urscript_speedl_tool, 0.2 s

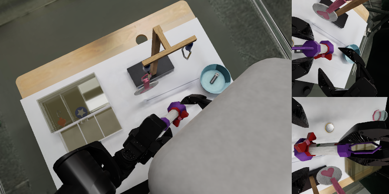R 120 860 90, -64 76 13, -21 -34 92, 88. L 52 813 59, 46 77 45, 75 -6 -66, 37. Camera 1023, 0 98 18, 100 0 0

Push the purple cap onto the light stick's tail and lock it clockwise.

speedl(in_tool([0.004, 0.000, -0.002, 0.00, 0.00, 0.00]), a=5) # right
rq_move(13) # right
speedl(in_tool([-0.002, -0.004, 0.000, 0.00, 0.00, 0.00]), a=5) # left
rq_move(255) # left
